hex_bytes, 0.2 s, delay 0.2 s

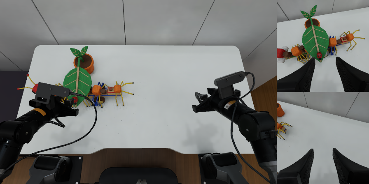R 241 589 236, -24 72 65, 94 0 34, 42. L -264 618 221, 16 76 64, 97 -2 -22, 45. Camera 854, 1 93 38, 100 -1 0

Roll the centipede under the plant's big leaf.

7B68207F97D981183591880580D7EB7F982B81F8C7
